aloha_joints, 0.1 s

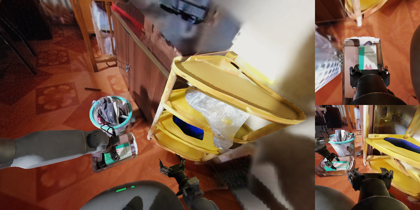R joints -111 74 30 123 9 -17 1, 298 -224 234, 80 11 -59, 15 -99 2, 97. L joints -5 -64 92 -76 -56 31 11, 401 55 68, 5 -23 -97, -98 -18 -1, 75. Camera 181 -17 909, 56 -25 -79, -18 -97 18
[-0.090, -1.116, 1.598, -1.332, -0.978, 0.549, 0.192, 0.77, -1.939, 1.294, 0.525, 2.148, 0.160, -0.300, 0.014, 1.00]

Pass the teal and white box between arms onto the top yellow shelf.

[-0.111, -1.130, 1.640, -1.335, -1.023, 0.528, 0.169, 0.62, -1.940, 1.269, 0.514, 2.147, 0.184, -0.294, 0.039, 1.00]
